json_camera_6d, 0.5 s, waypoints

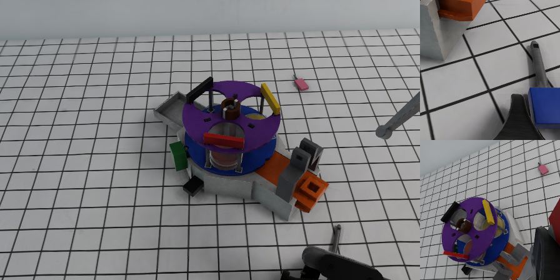R 267 -81 392, -39 -26 89, 85 27 45, 12. L 190 192 575, 32 -32 89, 93 27 -24, 43. Camera 581, -2 -63 -77
{"right": {"position": [0.267, -0.081, 0.392], "rotation": [0.360, -0.926, -0.115, 0.850, 0.274, 0.451], "gripper": 0.012}, "left": {"position": [0.190, 0.192, 0.575], "rotation": [0.169, -0.907, -0.386, 0.931, 0.275, -0.239], "gripper": 0.043}}

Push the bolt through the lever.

{"right": {"position": [0.267, -0.081, 0.393], "rotation": [0.360, -0.926, -0.115, 0.849, 0.274, 0.451], "gripper": 0.000}, "left": {"position": [0.188, 0.189, 0.575], "rotation": [0.167, -0.910, -0.381, 0.932, 0.271, -0.239], "gripper": 0.000}}
